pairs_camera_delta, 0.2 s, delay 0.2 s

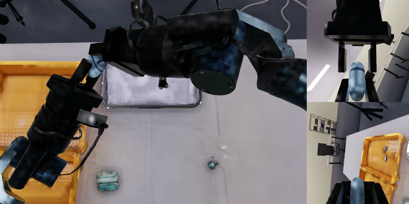R -96 -95 543, -83 -7 55, 53 21 82, 45. L -128 -69 556, 54 -83 -15, 54 21 81, 23. Camera 860, 0 -39 -92

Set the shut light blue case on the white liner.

R: position x=-4 y=+4 z=+3 rotation rx=-0.2 ry=+0.1 rz=-0.2 grip=-1 | L: position x=+0 y=+0 z=+0 grip=-23
